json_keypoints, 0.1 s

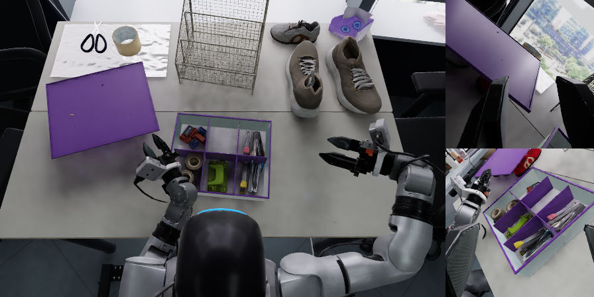R 286 -240 230, 42 87 -27, 69 -49 -53, 77. L 343 194 127, 82 56 4, 43 -67 60, 32. Camera -2 7 851, 41 -1 -91, 1 -100 1
{"right": {"points": [236.0, -344.4, 261.8, 252.7, -216.3, 255.5, 319.2, -264.1, 204.0]}, "left": {"points": [244.5, 125.8, 121.8, 354.7, 175.9, 142.2, 332.2, 211.1, 111.0]}}

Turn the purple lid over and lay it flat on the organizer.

{"right": {"points": [236.0, -344.6, 261.8, 252.4, -216.1, 256.1, 319.7, -264.4, 203.8]}, "left": {"points": [243.3, 131.3, 116.1, 353.4, 182.6, 134.6, 331.0, 215.8, 100.0]}}
